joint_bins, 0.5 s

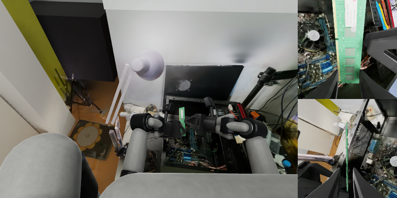R joints 25 19 9 -133 41 69 -18, 452 -107 258, 52 66 -55, 27 -73 -63, 18. L joints 23 -2 -18 -122 14 77 -15, 420 -78 225, 26 -73 -64, -33 -69 65, 29. Torso joints 708. Base. Camera 66 60 803, 69 1 -72, 1 -100 0

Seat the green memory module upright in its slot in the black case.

123 130 118 138 128 119 132 56 128 128 128 128 128 128 128 49 128 128 128 128
